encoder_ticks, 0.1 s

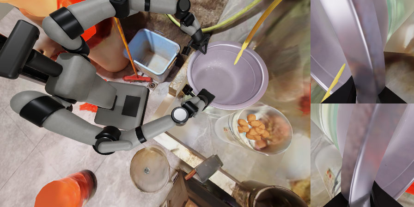R joints -61 14 -48 -66 -41 -18 -47, 644 36 503, 50 41 -76, 40 68 62, 15. L joints -73 46 -68 -49 -27 -39 -22, 608 318 507, 58 -26 -77, -53 59 -61, 15. Camera 465 -149 1063, -16 21 -97, 98 17 -12
1349,2203,1504,1301,1586,1848,1510,15,1218,2575,1274,1490,1744,1605,1795,15

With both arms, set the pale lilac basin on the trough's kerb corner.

1330,2232,1500,1261,1607,1856,1499,0,1189,2597,1255,1455,1773,1612,1777,0
